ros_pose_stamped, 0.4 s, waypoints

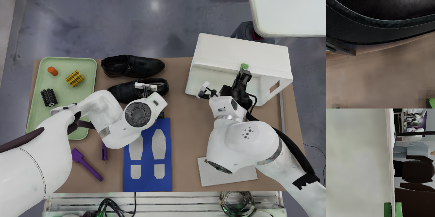R 582 -271 242, 91 -36 -20, 20 -3 98, 4. L 474 64 4, 18 0 -98, 0 -100 0, 82. Camera 305 3 847, 23 -1 -97, -2 -100 0
right_pose: {position: {x: 0.5824, y: -0.2711, z: 0.2425}, orientation: {x: 0.630, y: 0.450, z: 0.342, w: 0.533}}
right_gripper: {position: 0.0045}
left_pose: {position: {x: 0.4742, y: 0.0640, z: 0.0044}, orientation: {x: -0.996, y: 0.000, z: -0.088, w: 0.001}}
left_gripper: {position: 0.0821}

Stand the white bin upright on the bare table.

right_pose: {position: {x: 0.5818, y: -0.2693, z: 0.2711}, orientation: {x: 0.662, y: 0.522, z: 0.275, w: 0.462}}
right_gripper: {position: 0.0000}
left_pose: {position: {x: 0.4410, y: 0.0645, z: 0.0049}, orientation: {x: -0.996, y: -0.001, z: -0.087, w: 0.000}}
